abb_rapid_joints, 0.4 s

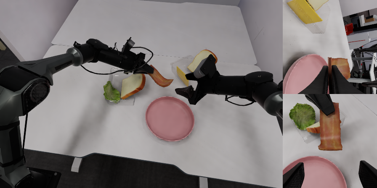R joints 1 96 -61 65 52 -102, 377 -148 199, 36 73 -58, 89 -45 -1, 71. L joints -15 126 -95 -74 58 33, 438 -19 182, 11 -89 -45, -25 -46 85, 3. Camera 6 -50 674, 54 8 -84, 15 -99 0
T_ROB_R: MoveAbsJ [1.2,96.2,-61.1,64.7,52.1,-101.9], vmax, fine, tool0;
T_ROB_R: g_MoveTo 71.2;
T_ROB_L: MoveAbsJ [-14.7,125.9,-95.2,-74.2,58.4,33.3], vmax, fine, tool0;
T_ROB_L: g_MoveTo 3.4;

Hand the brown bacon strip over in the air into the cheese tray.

T_ROB_R: g_MoveTo 70.3;
T_ROB_L: MoveAbsJ [-14.7,126.2,-95.3,-74.9,58.4,33.6], vmax, fine, tool0;
T_ROB_L: g_MoveTo 0.0;
